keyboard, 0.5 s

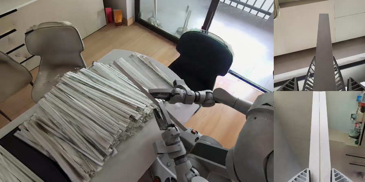R 68 751 505, -97 -25 -7, -26 96 11, 27. L 105 774 427, -34 -19 92, 26 -96 -11, 65. Camera 1005, 0 82 57, 100 0 0

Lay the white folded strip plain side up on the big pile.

R> f2 x27 L> a1 w2
